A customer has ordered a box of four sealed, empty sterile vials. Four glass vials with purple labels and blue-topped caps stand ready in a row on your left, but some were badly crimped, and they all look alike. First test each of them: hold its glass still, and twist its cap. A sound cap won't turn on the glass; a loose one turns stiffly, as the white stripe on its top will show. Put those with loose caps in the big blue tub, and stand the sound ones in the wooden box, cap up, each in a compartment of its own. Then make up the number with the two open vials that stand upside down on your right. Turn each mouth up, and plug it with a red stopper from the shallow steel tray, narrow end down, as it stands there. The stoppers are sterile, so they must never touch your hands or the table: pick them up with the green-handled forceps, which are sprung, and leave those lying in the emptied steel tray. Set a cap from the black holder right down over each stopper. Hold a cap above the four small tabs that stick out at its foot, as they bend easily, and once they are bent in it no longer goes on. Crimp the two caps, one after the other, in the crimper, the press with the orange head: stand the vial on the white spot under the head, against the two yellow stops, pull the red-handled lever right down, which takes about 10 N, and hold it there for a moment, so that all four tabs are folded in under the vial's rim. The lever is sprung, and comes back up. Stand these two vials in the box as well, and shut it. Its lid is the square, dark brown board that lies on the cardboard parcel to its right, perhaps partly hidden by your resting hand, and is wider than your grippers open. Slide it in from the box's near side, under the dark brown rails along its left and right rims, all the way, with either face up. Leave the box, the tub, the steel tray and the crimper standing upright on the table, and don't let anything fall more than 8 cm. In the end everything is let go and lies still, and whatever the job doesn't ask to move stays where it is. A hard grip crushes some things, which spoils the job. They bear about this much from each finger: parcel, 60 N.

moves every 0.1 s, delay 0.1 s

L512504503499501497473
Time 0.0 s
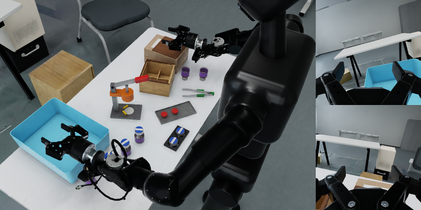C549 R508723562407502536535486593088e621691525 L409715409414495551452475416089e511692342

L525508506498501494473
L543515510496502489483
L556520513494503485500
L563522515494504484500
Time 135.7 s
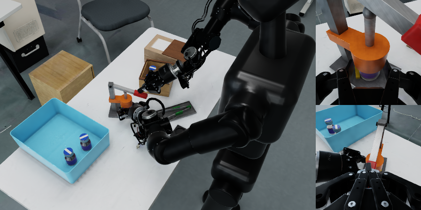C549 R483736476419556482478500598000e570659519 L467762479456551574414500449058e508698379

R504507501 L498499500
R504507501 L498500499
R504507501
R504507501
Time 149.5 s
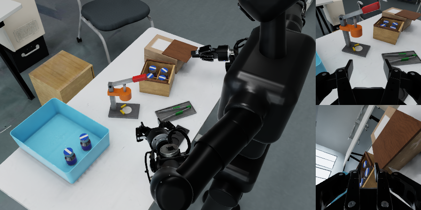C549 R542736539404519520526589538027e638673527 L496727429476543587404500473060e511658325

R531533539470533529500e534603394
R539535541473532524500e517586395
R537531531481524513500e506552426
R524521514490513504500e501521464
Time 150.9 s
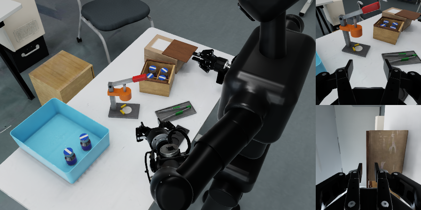C549 R545746551412499548500600501027e644707497 L496727429476543587404500473060e511658325

R479500511e482512495
R482499511
R489500506499500500473
R495499502500499500473
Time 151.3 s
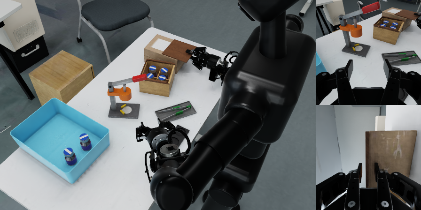C549 R538746556413499548500600501021e637710497 L496727429476543587404500473060e511658325

R499501500500500500486
R500501500500500500495e498503495
R500501500500500500495e499503495
R501501501499500500495
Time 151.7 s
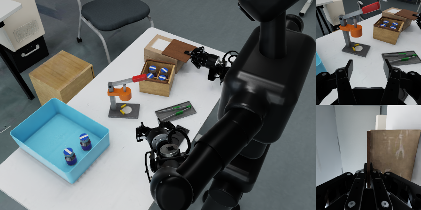C549 R537746556412499548500600501006e636711496 L496727429476543587404500473060e511658325

hold
hold
hold
hold
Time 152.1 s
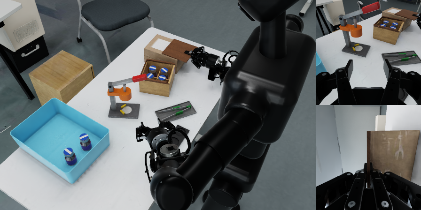C549 R537746556412499548500600501006e636711496 L496727429476543587404500473060e511658325

hold
hold
R502493498
R503486498
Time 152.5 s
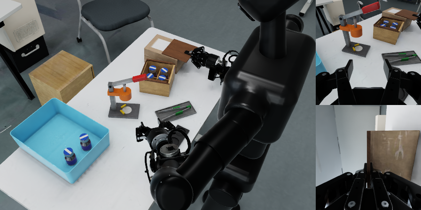C549 R537746556412500548500600500006e637710496 L496727429476543587404500473060e511658325

R517488492
R530494486
R532500476e526494474
R527499470500499500495e523495470
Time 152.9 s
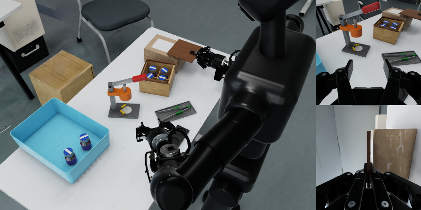C549 R545743551412500547500600501006e645708492 L496727429476543587404500473060e511658325

R515501459499498500495
R506501452500497499495
R500501446499494500495
R499503446499492499495
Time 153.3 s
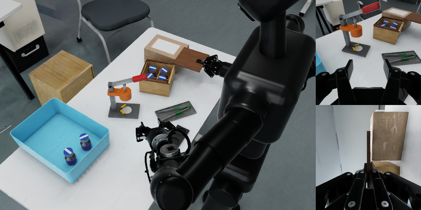C549 R550743533410501543502600501006e653706482 L496727429476543587404500473060e511658325

R495506453498487497495e508494491
R493508460498482496495e505495503
R493505479499488497495
R494503493500494498495
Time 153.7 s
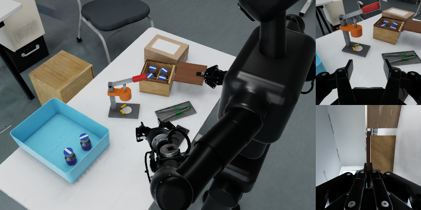C549 R548746515403506525506600499006e656704479 L496727429476543587404500473060e511658325

R492500499
R493500501
R495500501
R498499500e497503496
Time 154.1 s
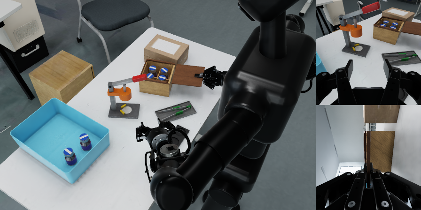C549 R546747514403508522508600499006e655704480 L496727429476543587404500473060e511658325

Re498502496
hold
hold
hold
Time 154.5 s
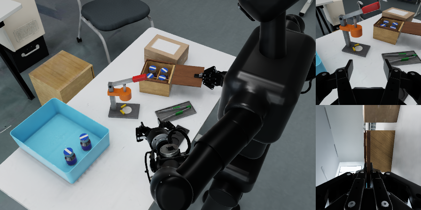C549 R546747514403508521508600499006e654704480 L496727429476543587404500473060e511658325

hold
R498499501
R496499501
R495500501
R495500501
R495501501
R495501501
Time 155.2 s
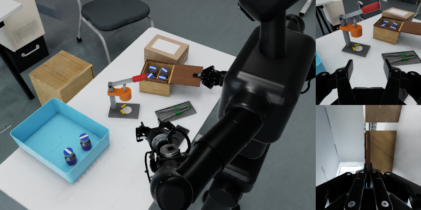C549 R544747514403507521507600499006e653705480 L496727429476543587404500473060e511658325

R495501501
R494501501
R494501502500500501495
R493501502
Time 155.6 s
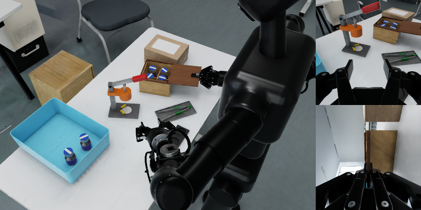C549 R542747514403507521507600499006e652706480 L496727429476543587404500473060e511658325

R493501502
R492501501500500501495
R492502501
R493501501501500501495
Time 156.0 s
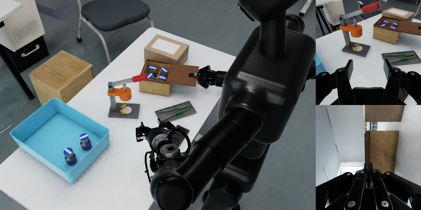C549 R539748515403506521506600499006e650708481 L496727429476543587404500473060e511658325

R496501501
R498501500
hold
hold
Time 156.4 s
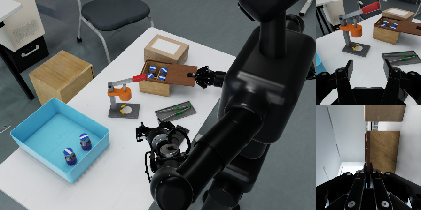C549 R538748515402505522505600500006e648709481 L496727429476543587404500473061e511658325

hold
R495501501500500501495
R490502502500500502495
R487502502500500503495
R486501503501501503495
R483501503
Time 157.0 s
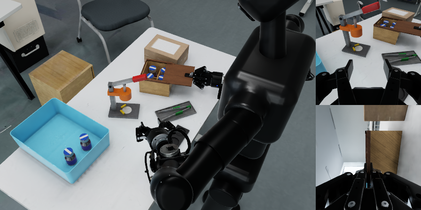C549 R534749516402502522502600500006e644711482 L496727429476543587404500473061e511658325

R481501504
R481500504
R481500504
R482500504
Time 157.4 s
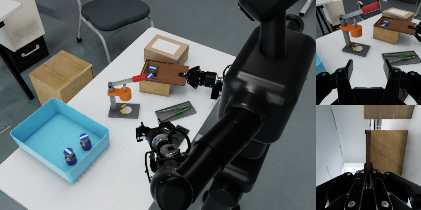C549 R527749518403501523501600501006e638714483 L496727429476543587404500473061e511658325

R483500504e486503511
R490500502e492501509
R497500501
hold
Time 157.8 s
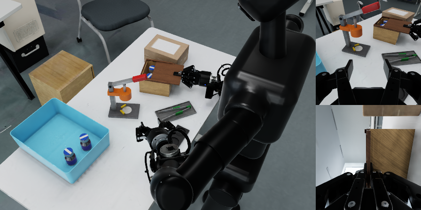C549 R522749519403501523501600501006e634715486 L496727429476543587404500473061e511658325

hold
R500500501500499501519
R500500500500499501519
R500501500500500500514
hold
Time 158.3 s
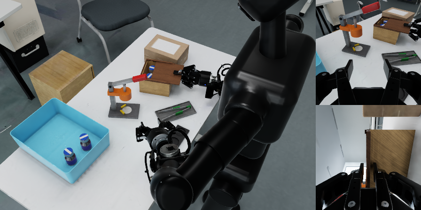C549 R522749519402500522500600501022e634715486 L496727429476543587404500473061e511658325

hold
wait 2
R511500497
R522500495
R528501494501499498500
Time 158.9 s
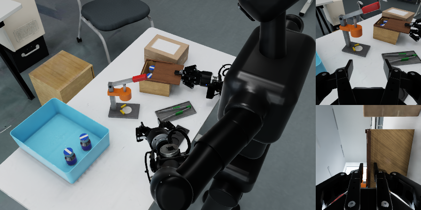C549 R524749518402500522500600501023e636714486 L496727429476543587404500473061e511658325

R528501494503498497500
R519500496513493490500
R510500498522489483500
R505497501527486480500
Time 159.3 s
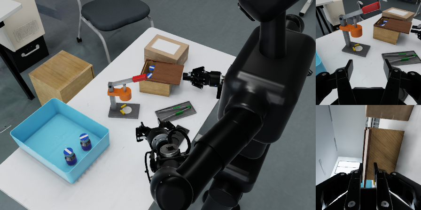C549 R533749516402508516510599514023e645709488 L496727429476543587404500473061e511658325

R503498500529484477500
R502497501531483477500
R500495500532482477500
R499495501532482477500
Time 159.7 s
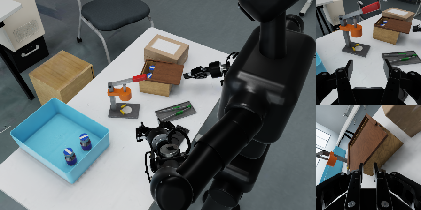C549 R534750516408538503533575558023e649700502 L496727429476543587404500473061e511658325

R498494501531482477500
R496494501530483478500
R494493501529483479500
R492493501525485482500e465491528
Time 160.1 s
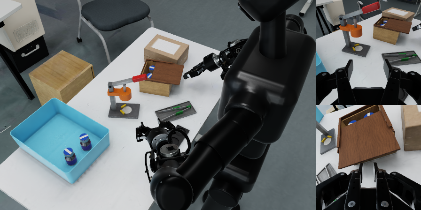C549 R535750516426567505532529590023e643693515 L496727429476543587404500473061e511658325

R489492503522487486500e463492525
R484494504513492492500
R477495504504497499500
R476498505
